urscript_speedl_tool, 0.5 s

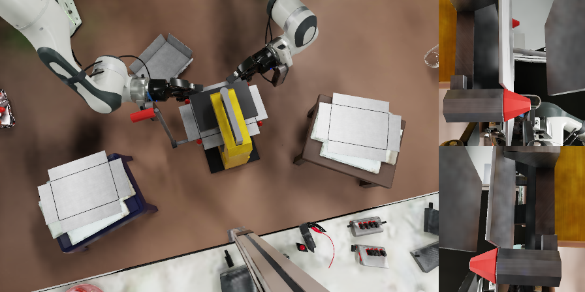R -65 904 382, 100 -4 -3, 4 100 -3, 40. L 36 915 417, -82 0 -57, -1 -100 2, 41. Camera 1078, 0 98 21, 100 0 0

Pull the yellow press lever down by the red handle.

speedl(in_tool([-0.024, -0.043, -0.106, -0.06, 0.00, 0.13]), a=5) # right
rq_move(103) # right
speedl(in_tool([-0.061, 0.025, -0.056, 0.17, -0.11, 0.02]), a=5) # left
rq_move(133) # left
